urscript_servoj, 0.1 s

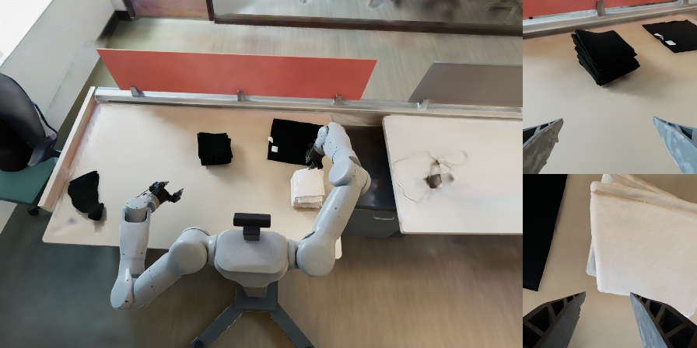R joints 19 -64 -64 -55 -119 18 -65, 511 -236 195, -9 26 -96, -96 -29 1, 38. L joints 139 -44 -134 -111 -38 27 -38, 351 405 203, 76 -30 -58, -37 -93 0, 82. Camera -196 -40 1414, 47 3 -88, 6 -100 0
servoj([0.3384, -1.1117, -1.1159, -0.9668, -2.0801, 0.3105, -1.1431]) # right
rq_move(137) # right
servoj([2.4173, -0.7737, -2.3399, -1.9447, -0.6711, 0.4798, -0.6700]) # left
rq_move(0) # left

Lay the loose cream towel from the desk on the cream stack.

servoj([0.3840, -1.0774, -1.1308, -1.0135, -2.0938, 0.3140, -1.1458]) # right
rq_move(121) # right
